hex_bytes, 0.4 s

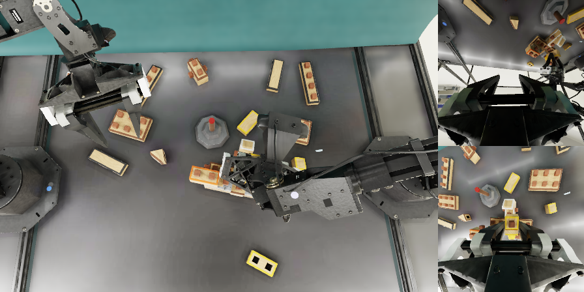R 81 602 143, -7 89 45, 97 16 -17, 30. L -163 453 162, 18 86 -49, 95 -2 32, 50. Camera 704, 1 96 29, 100 -1 0

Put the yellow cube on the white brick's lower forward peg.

7E479A84D7B67F37F3FFF8008008008008008002B0
